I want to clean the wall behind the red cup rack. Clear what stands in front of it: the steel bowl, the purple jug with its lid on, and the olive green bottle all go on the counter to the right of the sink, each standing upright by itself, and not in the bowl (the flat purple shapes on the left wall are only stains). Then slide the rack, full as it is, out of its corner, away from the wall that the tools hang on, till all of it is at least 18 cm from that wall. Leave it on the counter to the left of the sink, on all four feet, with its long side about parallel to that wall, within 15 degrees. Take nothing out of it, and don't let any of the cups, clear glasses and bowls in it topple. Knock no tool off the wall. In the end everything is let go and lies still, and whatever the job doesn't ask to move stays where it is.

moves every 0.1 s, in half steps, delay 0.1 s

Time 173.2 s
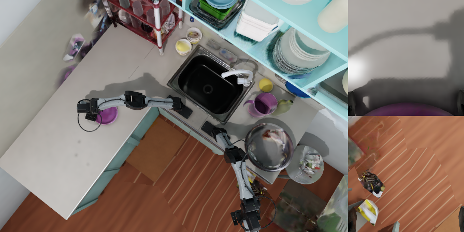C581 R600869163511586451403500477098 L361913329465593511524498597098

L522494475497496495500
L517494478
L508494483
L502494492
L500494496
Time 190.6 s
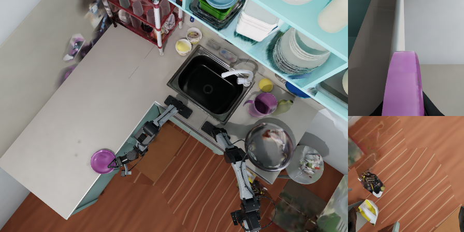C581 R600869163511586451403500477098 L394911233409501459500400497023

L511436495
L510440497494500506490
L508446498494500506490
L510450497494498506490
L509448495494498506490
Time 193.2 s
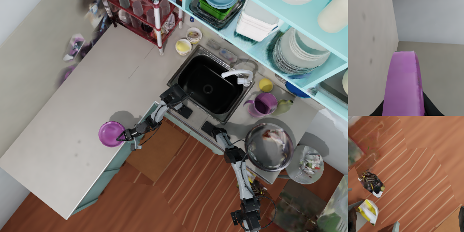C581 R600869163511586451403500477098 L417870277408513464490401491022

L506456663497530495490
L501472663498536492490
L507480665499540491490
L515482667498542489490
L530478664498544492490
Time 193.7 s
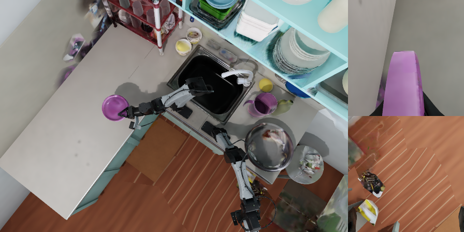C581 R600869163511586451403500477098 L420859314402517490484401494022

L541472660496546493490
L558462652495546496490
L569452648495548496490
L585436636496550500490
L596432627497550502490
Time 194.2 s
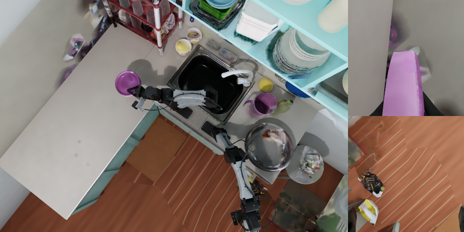C581 R600869163511586451403500477098 L434857350407526527474404503022

L612434615497554502490
L622434604496556500490
L627444589496558500490
L629446581498562501490
L625454567498562501490
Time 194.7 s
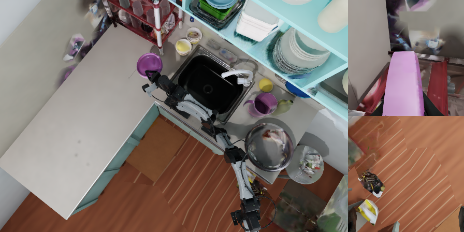C581 R600869163511586451403500477098 L462848374430529565477404518022

L621460560500562500490
L620464547500564500490
L622468536499564498490
L625468520499566498490
L628466511500568500490
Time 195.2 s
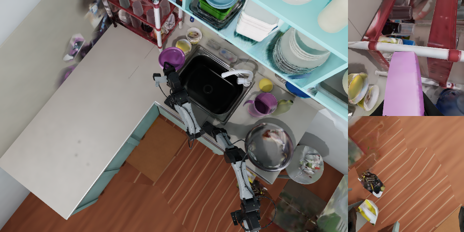C581 R600869163511586451403500477098 L489844386471532590488405529022

L624466492500568500490
L622468482500568500490
L614468468499568498490
L611468458499568498490
L606470447500570500490
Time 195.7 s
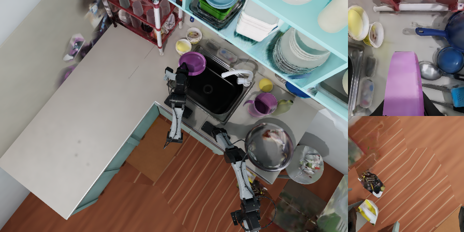C581 R600869163511586451403500477098 L516840383519533592505406533022

L606472440502572499490
L597480441503568498490
L593486441505564497490
L591496442506560494490
L595508444505556492490
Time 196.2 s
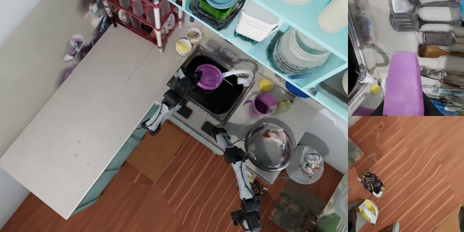C581 R600869163511586451403500477098 L540837368569530566520405522022

L591524438503554493490
L590528424502556496490
L584528404504560495490
L581528390503562493490
L590534394503554493490
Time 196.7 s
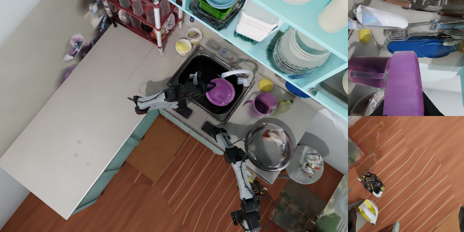C581 R600869163511586451403500477098 L560839350595519526518402508022

L601540404503544493490
L615552435504526500490
L625566459506514506490
L622566482506506506490
L617562492506504506490
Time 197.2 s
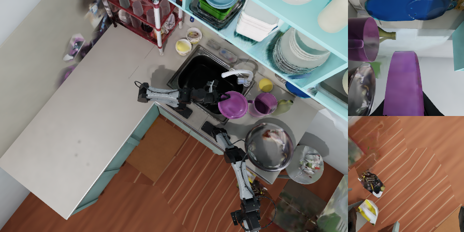C581 R600869163511586451403500477098 L581842336600505504505400504022

L613560501506500506490
L614558506505500504490
L613560509505498504490
L613558509505498504490
L611544510504498500490
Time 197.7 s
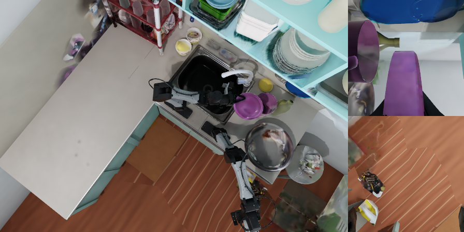C581 R600869163511586451403500477098 L605852337600503506503400503022

L615526512504498495490
L598516511503498493490
L580514508
L549508503
L531500500
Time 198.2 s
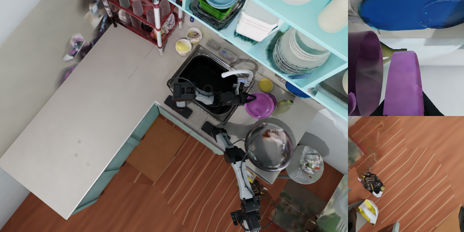C581 R600869163511586451403500477098 L622858339600501508500400503022

L522496498
L520496497
L520498497
L520500497
L515502498
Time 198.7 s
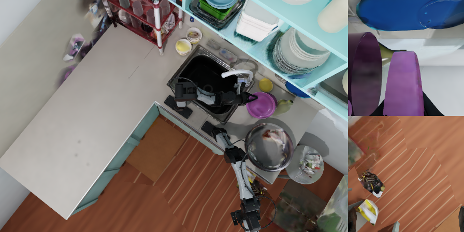C581 R600869163511586451403500477098 L624858340600500508500400502022

L509502499
L504500500
hold
hold
hold
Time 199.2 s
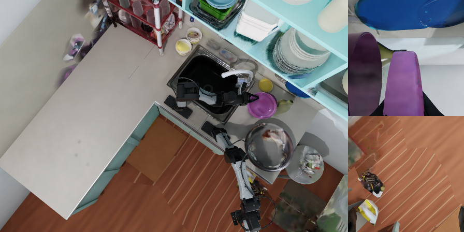C581 R600869163511586451403500477098 L625858339600500507500400501022

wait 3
L502504508500502500490
L505508516500504500490
L506516525500506500490
L508520525500510500490
L507524524499512503490
L508528521500514504490
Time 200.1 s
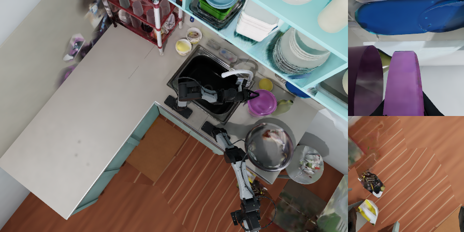C581 R600869163511586451403500477098 L627860345600499506499400502022

L508524516499514503490
L507522512500514500490
L507524503498512501490
L505526497499508503490
L503524493499506503490
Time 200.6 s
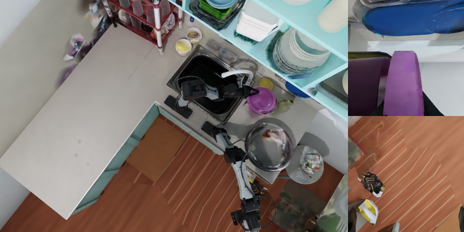C581 R600869163511586451403500477098 L628865350600500501500400502022

L501520495
L501516497
L499514498
L497510499
L497508499
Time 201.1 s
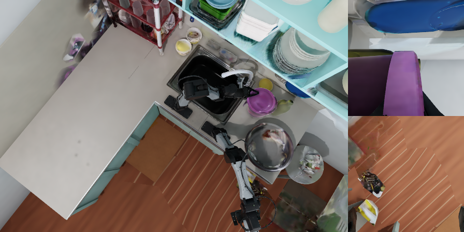C581 R600869163511586451403500477098 L629867349600500499500400502022

L497508499
L497508499
L497508499
L497508499
L497508499
L497508499
L497508499
L497506499
L497506499
L497506499
L497506499
L497506499
L498504501
L498504501
L500504500
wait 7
L498502501500500500514
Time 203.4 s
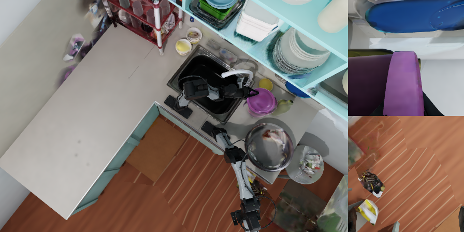C581 R600869163511586451403500477098 L629867349600500499500400502022

L498502501500500500505
hold
L502494499
L502496499
hold
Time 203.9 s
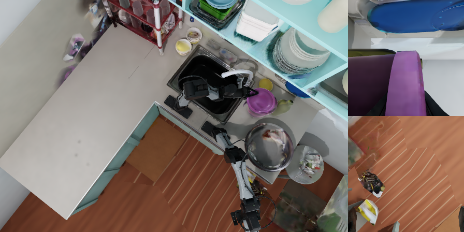C581 R600869163511586451403500477098 L628868349600500499500400502028

L502496499
L502496499499500498507
L502496499499500498507
hold
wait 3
L502496499500500500513
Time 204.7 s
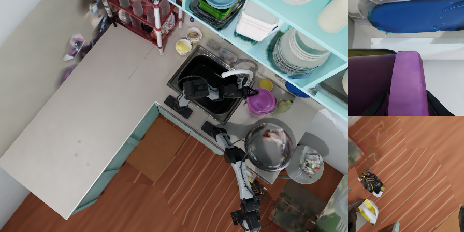C581 R600869163511586451403500477098 L628868349600501499501400502034

L502496499500500500513
L502496499502500499506
L502496499
L502496499
L501496502
L501496502
L503496501
L502496499
L502496499
L501496502
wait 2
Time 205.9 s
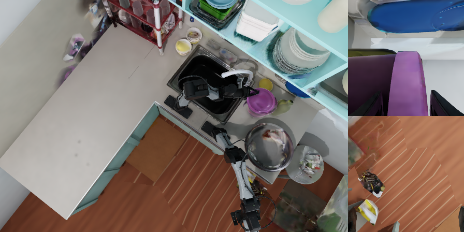C581 R600869163511586451403500477098 L628868349600500499500400502046

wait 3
L486498497500498500500
L474498492498496501500
L457498491498492501500
L442498486500490500500
L438498484500490500500
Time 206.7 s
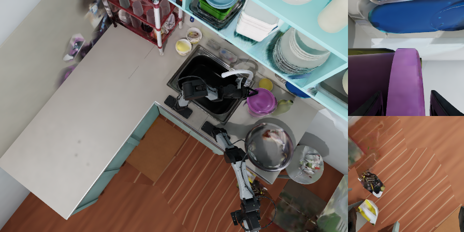C581 R600869163511586451403500477098 L626868348600501500501400502046

L438500486501488502500
L436500483502488503500
L432500481503486505500
L429500475506486506500
L428502474509484506500
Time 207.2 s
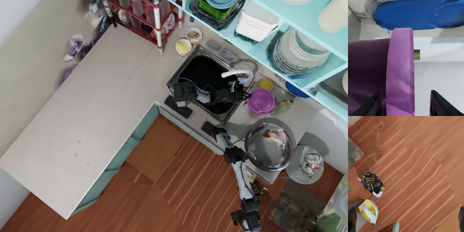C581 R600869163511586451403500477098 L615866343600503505503400500046

L429504475514486508514
L434506480520486509514
L453506496531492509507
L471506506541498510500
L481512511555506518500
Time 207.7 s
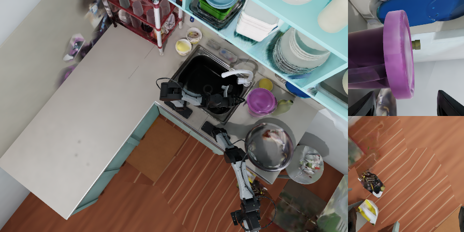C581 R600869163511586451403500477098 L604864337599507509508401489059

L485510507565514519500
L489494505572520515500
L495480499577524511500
L496476498580528512500
L496476498580528512500
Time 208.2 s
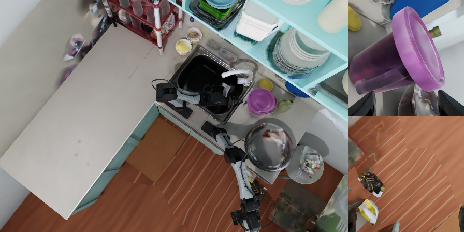C581 R600869163511586451403500477098 L602868339598521506521416450059

L496476498580528512500
L496476498580528512500
L505478501579534510500
L516478504575538508500
L528484504571544508500
